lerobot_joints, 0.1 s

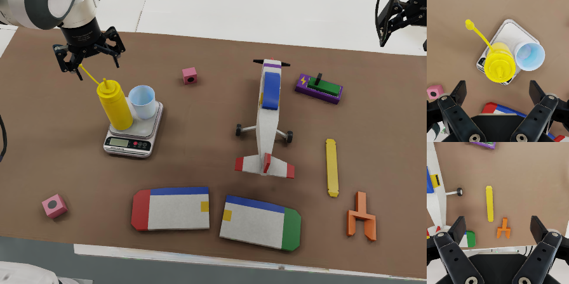R joints 1 0 3 -87 -1 87 9, 549 -366 373, -2 -3 -100, -7 -100 3, 88. L joints -4 -11 -8 -115 -2 106 -41, 503 327 264, 0 0 -100, 54 -84 0, 88. Camera -4 8 856, 49 3 -87, 9 -100 2
{"right_j1.pos": 0.8, "right_j2.pos": 0.1, "right_j3.pos": 2.9, "right_j4.pos": -87.3, "right_j5.pos": -1.3, "right_j6.pos": 86.9, "right_j7.pos": 8.7, "right_grip.pos": 100, "left_j1.pos": -4.3, "left_j2.pos": -11.4, "left_j3.pos": -8.2, "left_j4.pos": -114.8, "left_j5.pos": -2.0, "left_j6.pos": 105.5, "left_j7.pos": -41.5, "left_grip.pos": 100}

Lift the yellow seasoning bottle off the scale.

{"right_j1.pos": 0.8, "right_j2.pos": 0.1, "right_j3.pos": 2.9, "right_j4.pos": -87.3, "right_j5.pos": -1.3, "right_j6.pos": 86.9, "right_j7.pos": 8.7, "right_grip.pos": 100, "left_j1.pos": -4.4, "left_j2.pos": -10.9, "left_j3.pos": -8.1, "left_j4.pos": -114.6, "left_j5.pos": -1.9, "left_j6.pos": 105.7, "left_j7.pos": -41.4, "left_grip.pos": 100}
